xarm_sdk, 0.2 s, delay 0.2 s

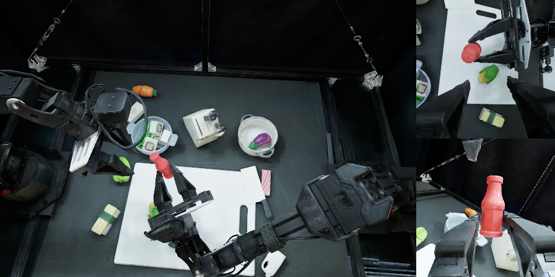R -11 66 186, 87 46 17, 35 -83 44, 29. L -16 131 254, -16 -62 -77, -96 -8 26, 46. Camera -218 -26 787, 44 0 -90, 4 -100 2
right.set_servo_cartesian([-11.0, 65.7, 186.4, 68.5, -62.0, 136.7])
right.set_gripper_position(409)
left.set_servo_cartesian([-16.5, 131.2, 254.0, 160.9, -35.8, -74.1])
left.set_gripper_position(657)

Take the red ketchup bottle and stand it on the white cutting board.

right.set_servo_cartesian([-29.3, 69.2, 188.1, 65.9, -60.8, 139.7])
right.set_gripper_position(0)
left.set_servo_cartesian([-14.8, 127.4, 260.7, 160.2, -35.0, -73.6])
left.set_gripper_position(652)
